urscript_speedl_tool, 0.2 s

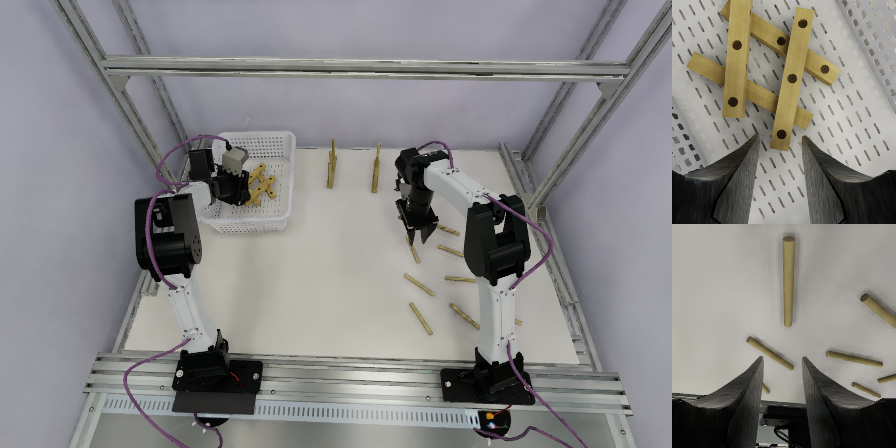R 205 850 525, 1 100 -2, 97 0 23, 29. L -288 863 700, 36 64 68, 89 -2 -45, 33. Camera 928, -1 83 56, 100 1 0

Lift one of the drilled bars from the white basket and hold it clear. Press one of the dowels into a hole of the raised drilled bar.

speedl(in_tool([0.007, 0.005, 0.011, -0.01, 0.03, 0.02]), a=5) # right
rq_move(169) # right
speedl(in_tool([-0.003, -0.001, 0.003, 0.00, 0.00, 0.00]), a=5) # left
rq_move(159) # left
